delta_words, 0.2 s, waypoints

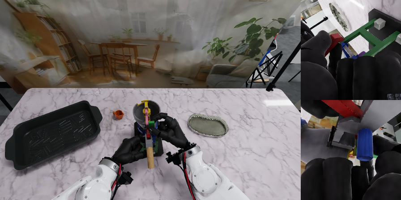R 6 475 325, -91 -42 -2, 4 -5 -100, 8, tips -10 -139 182, 3 -155 186, -24 -135 99, -2 -129 88, 10 -129 84. L 5 566 280, 99 2 10, -10 36 93, 7, tips -5 149 192, 4 155 179, -23 135 90, -9 132 79, 7 126 76. Camera 705, 0 73 68, 100 -1 0

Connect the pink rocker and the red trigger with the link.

R left 1 open 4t499501501i499498501r500500500 L right 0 tipaway 0 close 7t500500500i500500500
